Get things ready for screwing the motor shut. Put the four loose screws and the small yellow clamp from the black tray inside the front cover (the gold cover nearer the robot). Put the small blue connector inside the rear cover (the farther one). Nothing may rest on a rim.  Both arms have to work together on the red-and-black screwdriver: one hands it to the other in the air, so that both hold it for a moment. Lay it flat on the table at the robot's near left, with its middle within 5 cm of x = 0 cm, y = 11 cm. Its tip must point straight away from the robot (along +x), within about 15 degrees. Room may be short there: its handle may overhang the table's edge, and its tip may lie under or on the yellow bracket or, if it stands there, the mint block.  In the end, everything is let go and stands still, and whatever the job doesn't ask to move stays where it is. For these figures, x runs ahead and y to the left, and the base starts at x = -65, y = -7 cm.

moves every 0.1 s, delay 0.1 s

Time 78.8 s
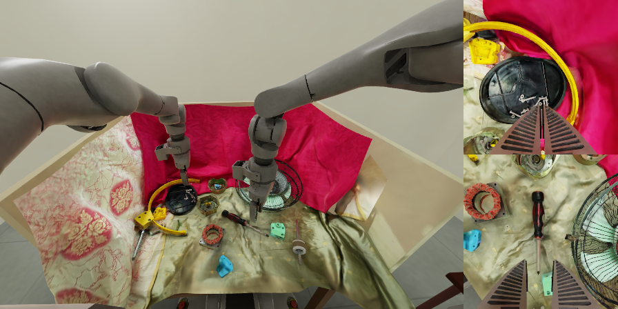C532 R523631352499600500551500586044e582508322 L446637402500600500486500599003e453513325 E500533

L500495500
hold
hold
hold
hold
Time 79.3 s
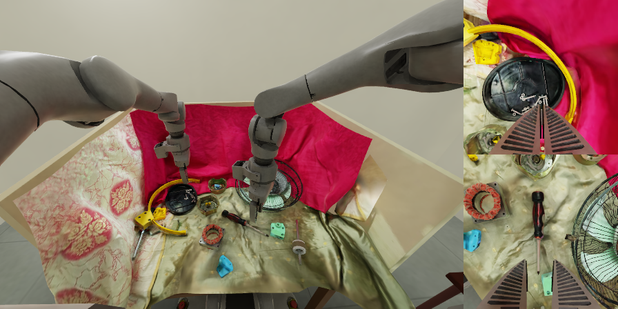C532 R523631352499600500551500586044e582508322 L446635402500600500486500599003e452511325 E500533

L503500499e500498500
L512501496500500499500e500493499
L524502491500500497500e501486498
L532502485500500497500e501479497
L536501478501501498500e502473495
L539499471e502469493
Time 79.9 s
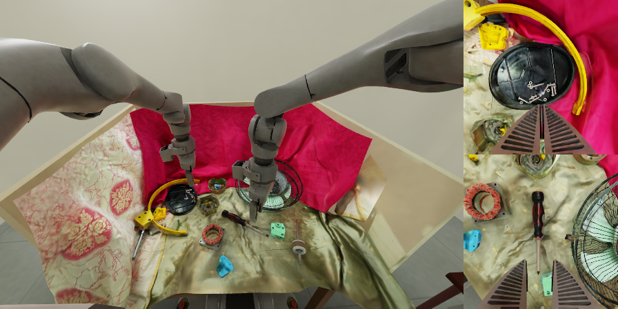C532 R523631352499600500551500586044e582508322 L458637396504600501486500599003e452504324 E500533

L535497465500502500500e502469492
L531496463499503501500e502471491
L524495462499503502500e502474491
L517495465500503503500e502476491
L511495471500503503500e502481492
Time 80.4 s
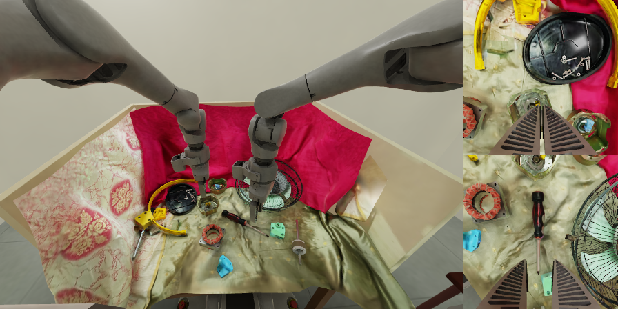C532 R523631352499600500551500586044e582508322 L472636378502600500489500599003e453492320 E500533

L506496482e501488495
L503498493e501495498
L502499499
hold
hold
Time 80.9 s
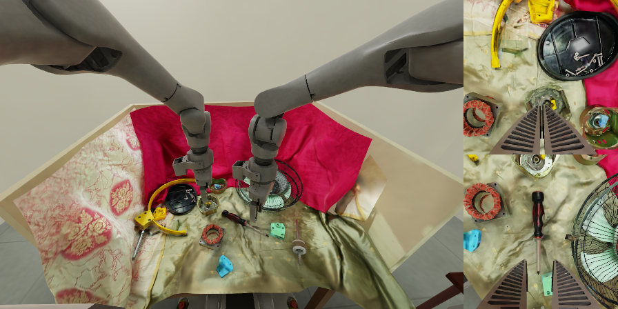C532 R523631352499600500551500586044e582508322 L473635373500600500491500600003e454488319 E500533

hold
L501506500
L501512501
L501516500
L501514501
L501513501
L501513501
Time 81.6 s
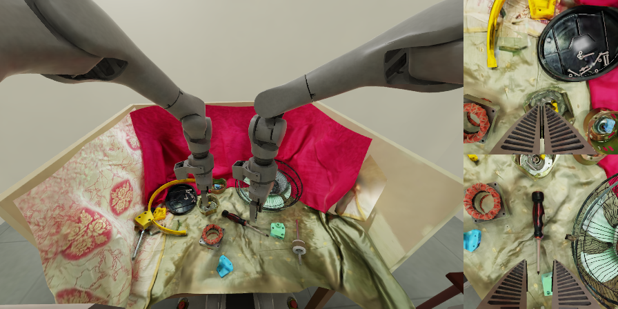C532 R523631352499600500551500586044e582508322 L473641373500600500491500600003e454491320 E500533

L501509501
L500505501
L500502502
L500502502501501500514
L501501503501501500509
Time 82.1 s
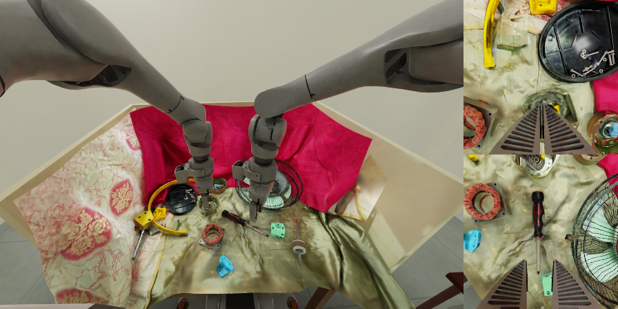C532 R523631352499600500551500586044e582508322 L473643373500600500491500600006e455493321 E500533

L501501501500500500505
hold
hold
hold
L500494500500500500510
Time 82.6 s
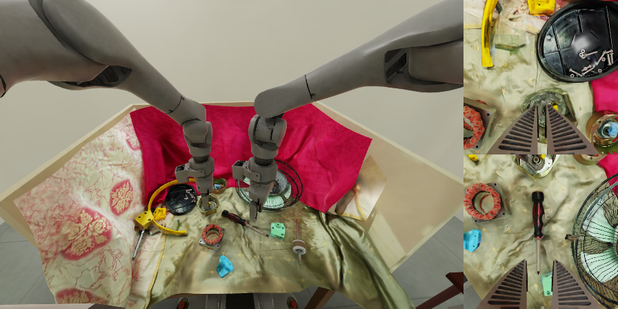C532 R523631352499600500551500586044e582508322 L473644373500600500491500600012e455493321 E500533

L500488500500500500510
L500484500500500500506
L500488500
L500488500500500500524
L500486499500500500524
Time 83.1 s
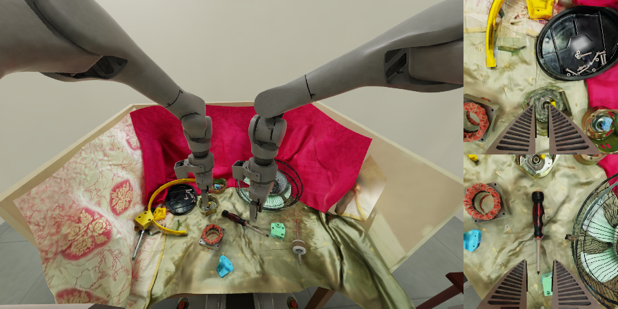C532 R523631352499600500551500586044e582508322 L473638373500600500491500600031e454489319 E500533

L500484500500500500536
L499484500500500500525
L499490500500500500513
L499495500
hold
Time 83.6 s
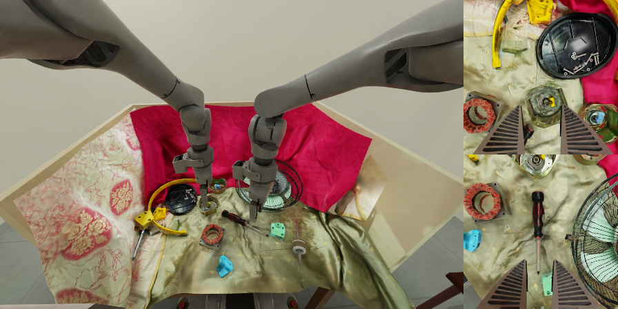C532 R523631352499600500551500586044e582508322 L474633373500600500492500600065e453486318 E500533

hold
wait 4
L499500499500498500500e499500500
L496500497500495499500e495498500
L493499494499489498500e490496499
L486499491499484497500e485494498
